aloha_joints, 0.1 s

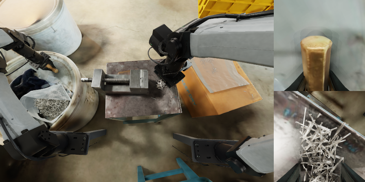R joints 37 112 74 -53 2 87, 279 -105 15, 1 -3 -100, -76 -65 2, 48. L joints 34 159 122 -55 0 -26, 405 589 -131, -2 -1 -100, 87 -50 -1, 26. Camera 88 4 445, 30 4 -95, 5 -100 -2
[0.597, 2.775, 2.134, -0.957, 0.001, -0.450, 0.26, 0.645, 1.951, 1.299, -0.930, 0.031, 1.517, 0.49]

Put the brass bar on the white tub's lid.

[0.599, 2.771, 2.142, -0.955, -0.003, -0.442, 0.00, 0.650, 1.944, 1.320, -0.949, 0.005, 1.521, 0.05]
